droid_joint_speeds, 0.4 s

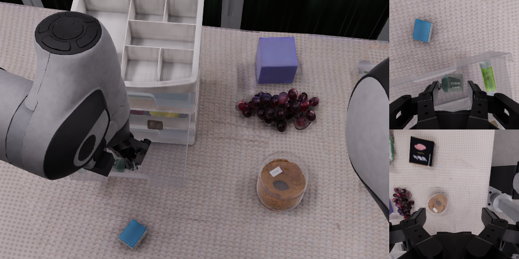R joints 1 -40 0 -152 1 113 46, 336 -241 311, 1 1 -100, -100 1 -1, 85. L joints -16 -2 0 -154 0 151 133, 398 135 106, 0 0 -100, 24 97 0, 44. Camera 96 -33 826, 45 5 -89, 11 -99 0

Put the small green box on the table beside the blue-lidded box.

[0.00, 0.00, 0.00, 0.00, 0.00, 0.00, 0.00, 0.00, 0.00, -0.08, 0.00, 0.01, 0.00, -0.08, 0.00, 1.00]
